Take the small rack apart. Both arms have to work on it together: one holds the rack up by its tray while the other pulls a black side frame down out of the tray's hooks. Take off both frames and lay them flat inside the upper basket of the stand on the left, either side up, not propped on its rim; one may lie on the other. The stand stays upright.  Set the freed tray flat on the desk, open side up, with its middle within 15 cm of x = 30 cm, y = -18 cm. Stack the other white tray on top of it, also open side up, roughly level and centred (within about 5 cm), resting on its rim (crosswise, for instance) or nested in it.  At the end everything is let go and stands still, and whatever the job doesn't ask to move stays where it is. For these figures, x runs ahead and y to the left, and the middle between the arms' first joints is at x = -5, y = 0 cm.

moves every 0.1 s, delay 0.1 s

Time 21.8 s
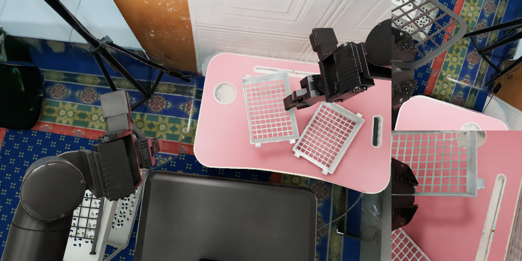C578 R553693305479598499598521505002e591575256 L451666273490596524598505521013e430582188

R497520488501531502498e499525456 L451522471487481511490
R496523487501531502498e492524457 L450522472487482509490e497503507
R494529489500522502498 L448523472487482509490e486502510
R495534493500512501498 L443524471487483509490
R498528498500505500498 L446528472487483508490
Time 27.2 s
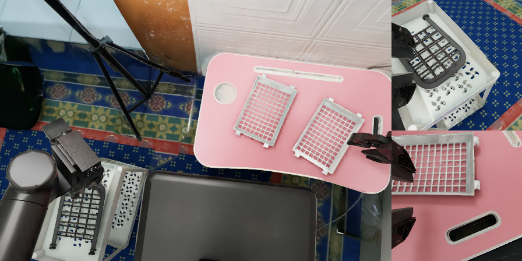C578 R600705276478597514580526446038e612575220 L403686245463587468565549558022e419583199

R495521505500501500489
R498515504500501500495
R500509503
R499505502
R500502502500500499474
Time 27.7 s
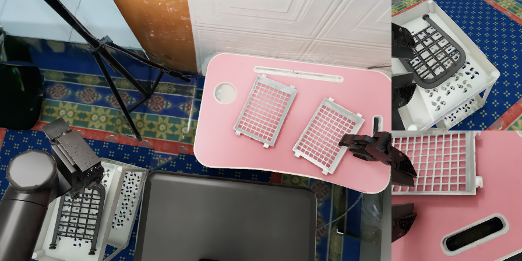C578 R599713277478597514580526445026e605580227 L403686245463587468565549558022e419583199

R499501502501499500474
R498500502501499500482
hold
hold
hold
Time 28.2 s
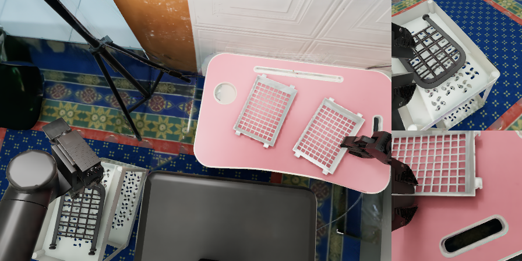C578 R598714278478596515580526446002e605580227 L403686245463587468565549558022e419583199

R500493500
R499486500
R498476502
R495470503
R496472503
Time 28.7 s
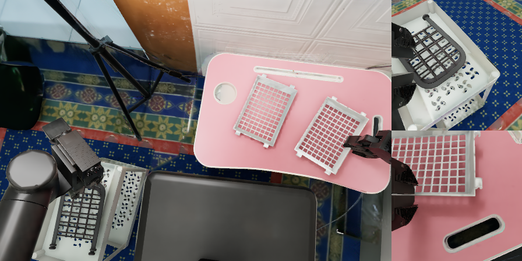C578 R598707277479597514580525446002e609577222 L403686245463587468565549558022e419583199

R496477502
R496487501
R498495501
R498499500
hold
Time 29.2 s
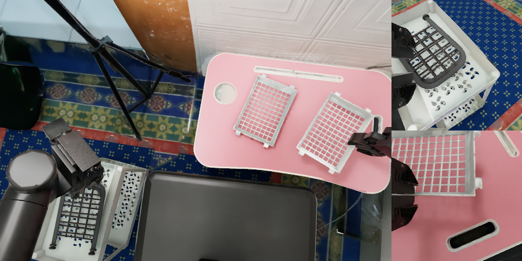C578 R598700278479597515580526446002e614574217 L403686245463587468565549558022e419583199

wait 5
R495500500500503500498
R490500501500506500498
R481500502500511500498
R474499503500514501498
R464499503500519501498
R459500504501523500498
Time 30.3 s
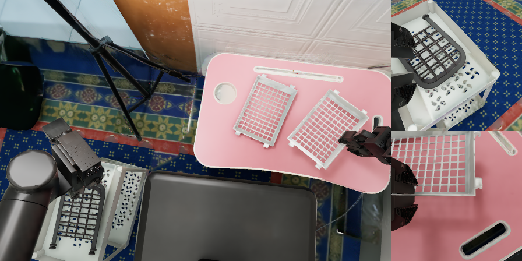C578 R590700279482597518569526432002e610576212 L403686245463587468565549558022e419583199

R449499505501525501498
R446499506501527501498
R444498510501528502498
R444498510500528502498
R445498513500529501498e432522492
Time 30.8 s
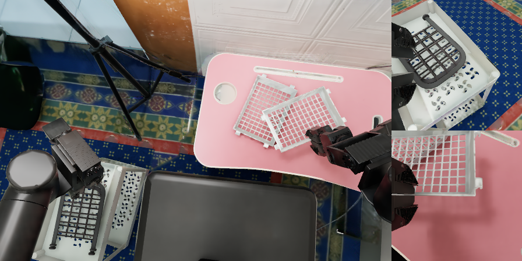C578 R565700283492596525531527409002e590587200 L403686245463587468565549558022e419583199

R443498515501529501498e429518501
R442501515500529501498
R445504516500528500498
R453509515500521501498
R467514511500514500498
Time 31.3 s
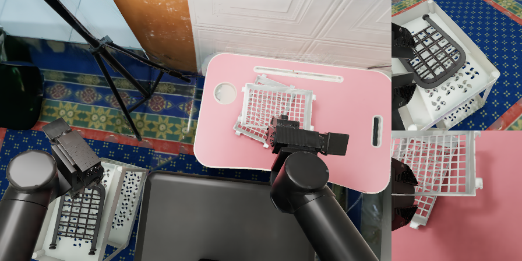C578 R538700290504596527482528406002e559594204 L403686245463587468565549558022e419583199

R488515507500506498498
R496513505
R501511501
R501507500
R500502501e507500508
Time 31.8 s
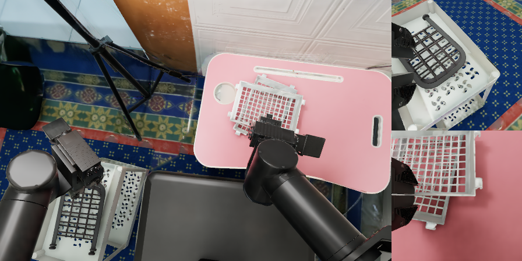C578 R532707292507596527474527408002e556595216 L403686245463587468565549558022e419583199

Re507500506
R501498503
R499499503
R500499502
hold
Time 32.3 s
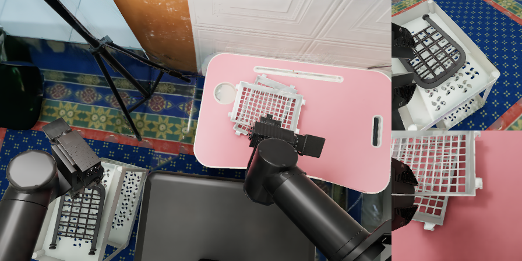C578 R533707292508596527474528407002e557595218 L403686245463587468565549558022e419583199

hold
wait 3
R500500500500500500522
R500500500500500500522
R500500500500500500519
R500500500500500500508
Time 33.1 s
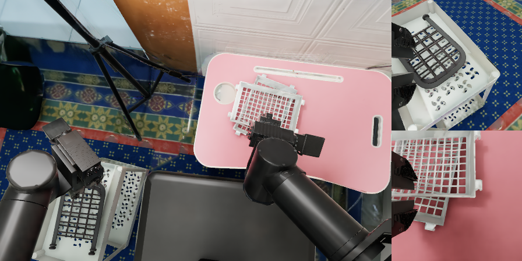C578 R532707292507596527474528407019e557595218 L403686245463587468565549558022e419583199

hold
hold
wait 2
R499488497
R498476493
R495466489
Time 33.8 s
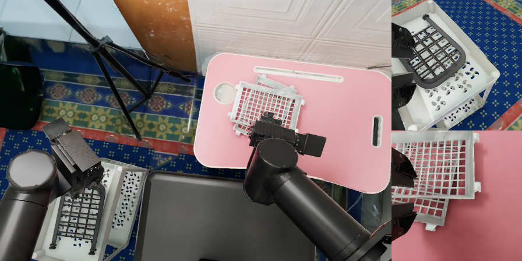C578 R533704292508596527474528408023e559595217 L403686245463587468565549558022e419583199

R494461487e522499487
R494468490e521499495
R494477494
R495489498
R499497500
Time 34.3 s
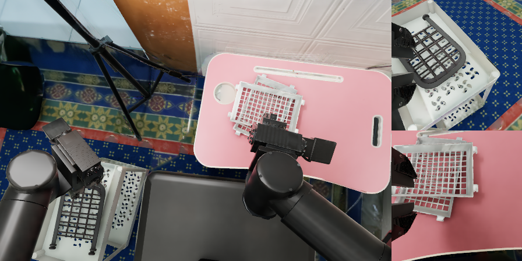C578 R531689288508596527474528408023e566595212 L403686245463587468565549558022e419583199

hold
hold
hold
hold
hold
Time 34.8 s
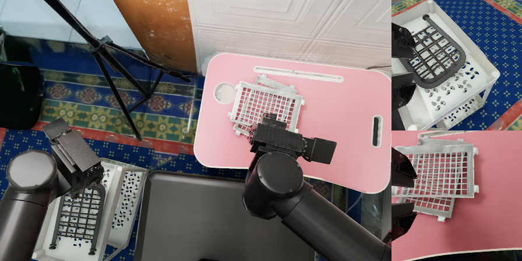C578 R531689288507596527474528408023e567595212 L403686245463587468565549558022e419583199

hold
hold
hold
hold
hold
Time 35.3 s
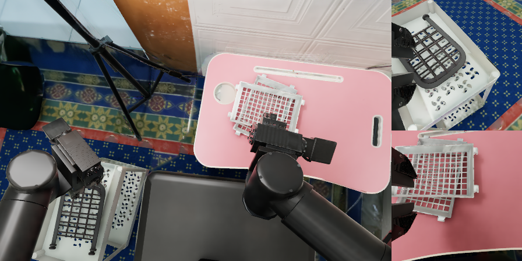C578 R531689288507596527474528408023e567595212 L403686245463587468565549558022e419583199

hold
hold
hold
hold
hold
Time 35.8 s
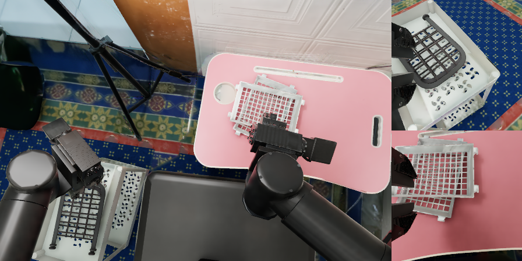C578 R531689288507596527474528408023e567595212 L403686245463587468565549558022e419583199

done
